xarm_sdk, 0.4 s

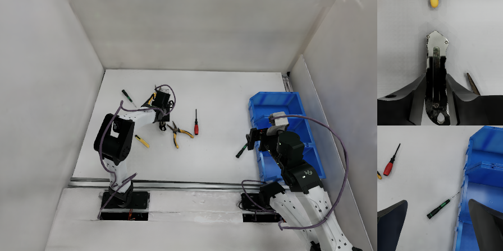R 219 -244 243, 91 20 -36, 21 -98 0, 89. L 415 169 39, 60 0 -80, -1 -100 0, 30. Camera -165 34 972, 50 0 -87, 1 -100 1
right.set_servo_cartesian([219.2, -244.0, 243.4, 179.7, -68.7, 12.7])
right.set_gripper_position(850)
left.set_servo_cartesian([415.2, 169.2, 39.2, -179.7, -36.5, -0.7])
left.set_gripper_position(289)

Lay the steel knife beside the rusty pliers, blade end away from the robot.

right.set_servo_cartesian([219.4, -244.1, 243.7, 179.7, -68.7, 12.7])
left.set_servo_cartesian([420.2, 174.7, 29.7, -179.7, -39.0, 1.3])
left.set_gripper_position(0)
